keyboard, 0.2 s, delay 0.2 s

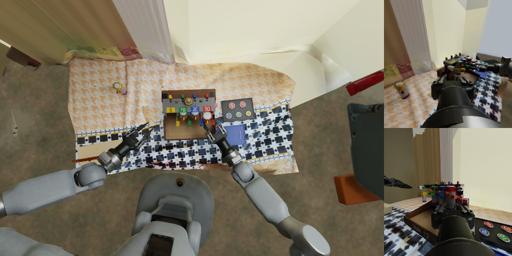R 67 980 148, -53 3 85, 85 1 53, 38. L -182 912 105, 65 34 68, 72 0 -70, 31. Camera 1082, 0 99 11, 100 0 0

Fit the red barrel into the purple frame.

R> f1 w1 x38 L> x1
